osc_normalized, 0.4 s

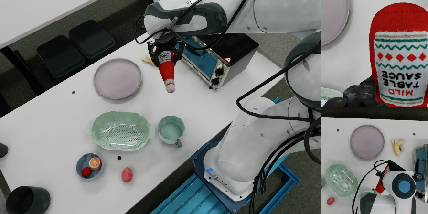R 428 -62 282, -3 -1 -100, -54 -84 2, 61. Camera 7 318 1008, 35 -29 -89, -64 -77 0

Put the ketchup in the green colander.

[-0.024, 0.357, 0.001, 0.001, 0.006, 0.307, 0.48]
